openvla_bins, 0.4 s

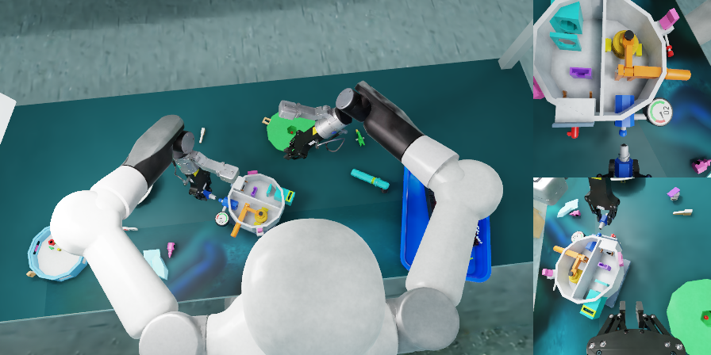R 65 -72 1183, -63 42 65, 1 -83 55, 16. L -189 48 1246, 20 58 79, -38 79 -48, 25. Camera 1260, -1 -36 -93

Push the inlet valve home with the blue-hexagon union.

128 128 128 128 128 128 57 130 130 131 128 128 128 0
